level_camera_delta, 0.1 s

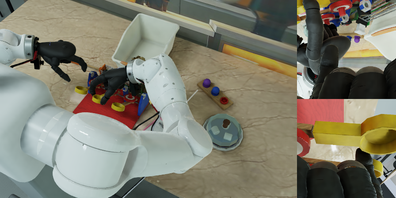R -169 837 606, -53 54 -65, 59 -31 -74, 54, tips -39 -110 199, -30 -177 194, -18 -125 116, -7 -127 104, 11 -118 94. L -254 770 665, 48 69 -54, 80 -9 60, 50, tips -23 122 213, -17 177 196, -20 130 109, -8 128 98, 9 125 91. Camera 964, 0 81 59, 100 0 0

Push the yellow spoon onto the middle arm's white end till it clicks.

R500500501500500500504 L500500500500500500503t500500500i500500500
